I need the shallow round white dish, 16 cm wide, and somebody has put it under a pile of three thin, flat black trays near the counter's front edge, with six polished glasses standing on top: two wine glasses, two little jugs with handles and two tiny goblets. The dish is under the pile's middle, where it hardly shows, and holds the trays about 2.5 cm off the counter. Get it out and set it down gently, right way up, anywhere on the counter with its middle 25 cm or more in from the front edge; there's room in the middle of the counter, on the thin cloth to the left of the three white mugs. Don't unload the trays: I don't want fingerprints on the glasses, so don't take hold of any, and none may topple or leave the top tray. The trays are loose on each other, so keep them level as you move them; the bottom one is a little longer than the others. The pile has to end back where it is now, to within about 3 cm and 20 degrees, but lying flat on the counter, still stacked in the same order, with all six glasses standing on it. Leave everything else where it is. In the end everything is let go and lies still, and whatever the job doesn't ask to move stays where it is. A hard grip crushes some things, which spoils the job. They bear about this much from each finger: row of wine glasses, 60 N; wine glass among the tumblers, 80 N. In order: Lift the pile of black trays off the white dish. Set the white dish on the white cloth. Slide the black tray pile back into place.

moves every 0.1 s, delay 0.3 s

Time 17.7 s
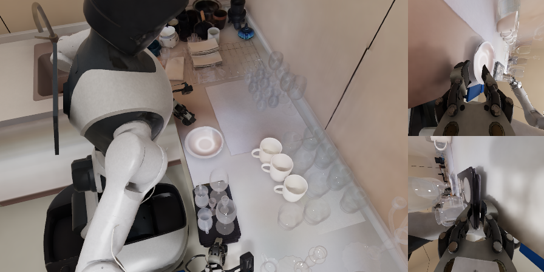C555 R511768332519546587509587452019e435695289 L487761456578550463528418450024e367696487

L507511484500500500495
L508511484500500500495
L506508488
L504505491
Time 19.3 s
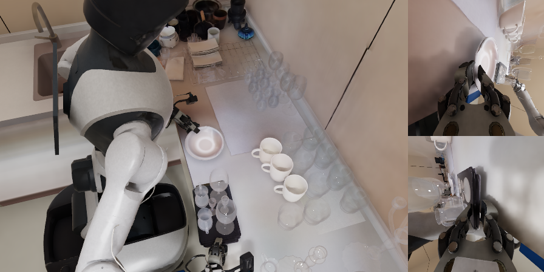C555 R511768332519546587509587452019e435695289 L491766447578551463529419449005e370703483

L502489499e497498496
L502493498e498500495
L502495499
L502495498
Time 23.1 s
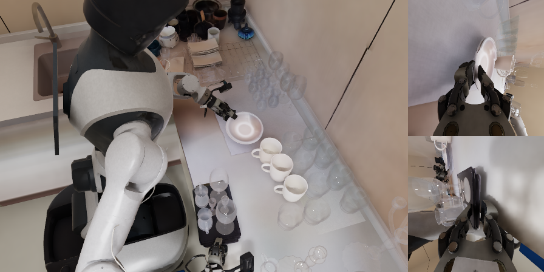C555 R511768332519546587509587452019e435695289 L533765464582550473535418455005e402725481

L500509502e501501495
L499508502e500501495
L498507502
L498506502
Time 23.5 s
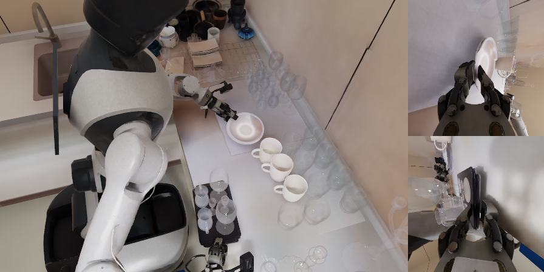C555 R511768332519546587509587452019e435695289 L534766464583548472533417455005e403725481

L498506502
L498506502
L498505502
L498504502
L499503501
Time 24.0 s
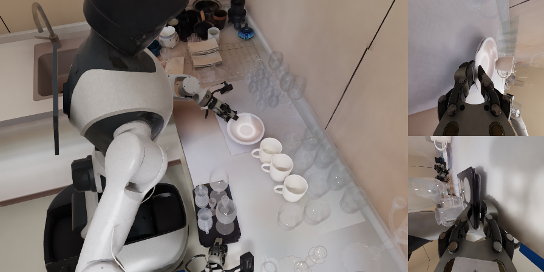C555 R511768332519546587509587452019e435695289 L535766464583548473533417455005e403726480

L499502501
hold
hold
hold
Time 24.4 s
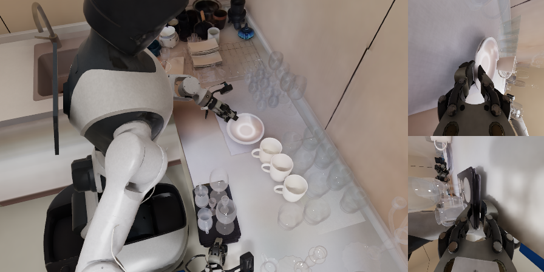C555 R511768332519546587509587452019e435695289 L534767464583549473534418455005e403726480

L499500501501499500514
L499499501500499500512
R499500502 L499494501500500499513
R499500504 L499491502500500499505
R498500510 L494488506
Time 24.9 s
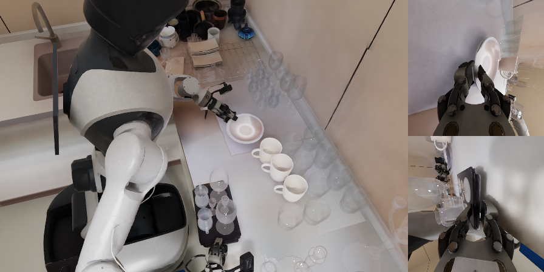C555 R511768332519546587509587452019e435695289 L534768465582550474535418454015e403725480

R497500514 L491485509
R494500521 L490482513
R493501526 L490480515
R491500533 L491478517
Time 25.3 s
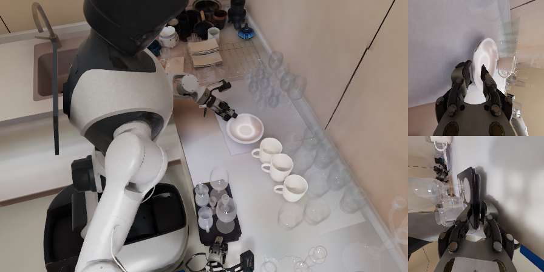C555 R512768334520546587509587452019e434695289 L532764467583550474535418454019e400724481

R491500537 L492477519
R490499538 L492474521
R490499537 L491472523
R493499525 L495482515
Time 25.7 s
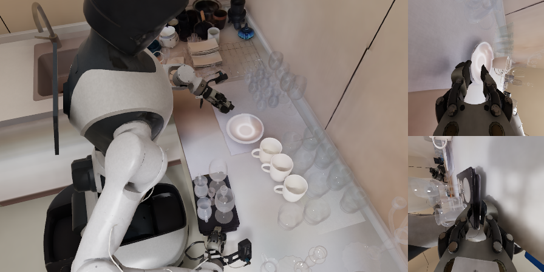C555 R510768345520546586509587451020e431696291 L528756474583550474535418454019e397722484

R494499525 L495482515
R494499531 L492477518
R494498525 L495482516
R494497525 L495486513
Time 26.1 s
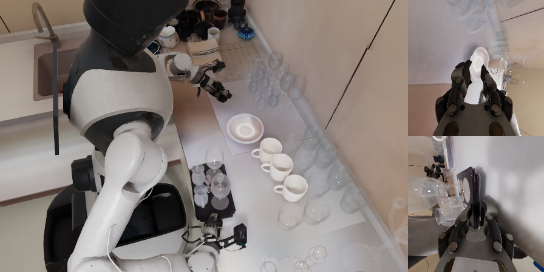C555 R508769356520547586509587451020e428698293 L525748481582550473535418455019e394720488

R495499531 L494483513e498498502
R494498539 L495483514e499499502
R495497540501498500490e498515512 L497487510
R498497540501496500490 L498494504
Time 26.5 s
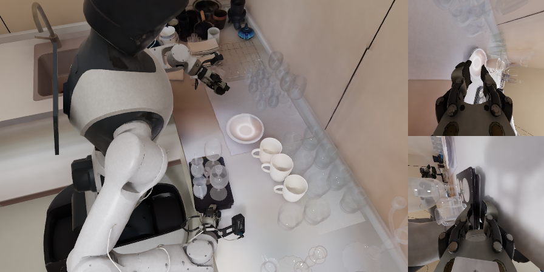C555 R506769366520547586509587451020e427701295 L523741487582550474535418454019e393718491

R500496541502495499490 L500497501
R500496541502495499490
R501496541502495500490
R501496540502494500490
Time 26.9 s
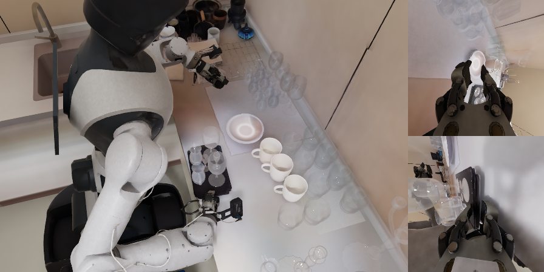C555 R506769380517547587510587451020e429706299 L522738490583550474535418454019e393718491

R500496537501494499490
R499497526501496500490
R498497522501497500490
R498498520
